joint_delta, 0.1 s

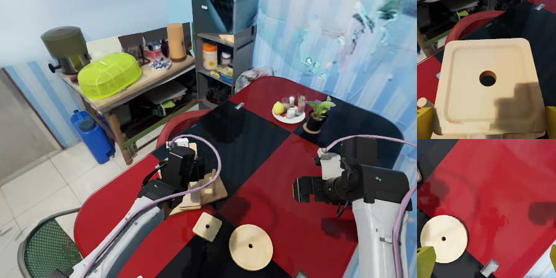R joints -13 77 97 -83 -7 -11, 273 -275 299, 46 2 -89, -1 -100 -2, 94. L joints -25 80 70 -24 -23 -18, 403 116 267, 85 4 -52, 7 -100 4, 85. Camera -49 4 852, 69 4 -72, 2 -100 -3

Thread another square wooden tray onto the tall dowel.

L498477475485498500459
